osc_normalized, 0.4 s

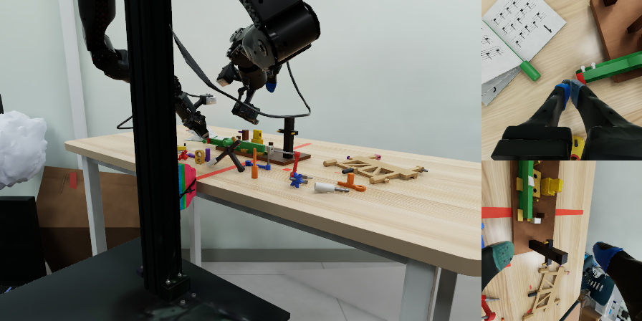R 308 -42 151, 70 27 -66, 68 3 74, 95. L 363 219 30, 56 -19 -81, -39 -92 -5, 0. Camera -400 -547 230, 75 61 -25, 63 -77 0

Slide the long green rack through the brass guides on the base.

[0.000, 0.000, 0.000, 0.000, 0.000, 0.000, -1.00, -0.004, -0.076, 0.002, 0.000, 0.000, 0.000, 1.00]
